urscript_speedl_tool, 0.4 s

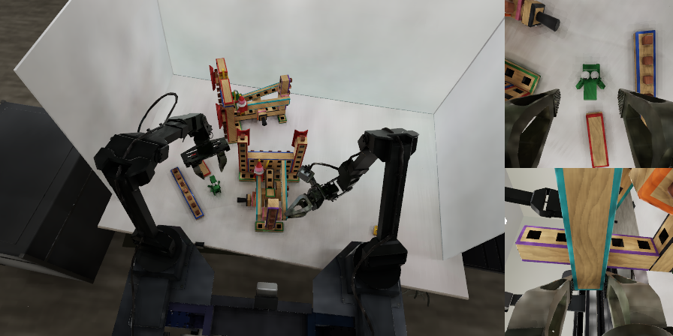R 114 868 337, -88 5 -48, -1 99 12, 31. L -126 868 484, 13 96 -23, -90 2 -43, 57. Camera 996, 1 87 50, 100 -1 0

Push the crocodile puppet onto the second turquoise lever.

speedl(in_tool([0.000, -0.001, 0.001, 0.00, 0.00, 0.00]), a=5) # right
rq_move(255) # right
speedl(in_tool([0.000, -0.001, 0.021, -0.01, 0.00, 0.01]), a=5) # left
rq_move(44) # left
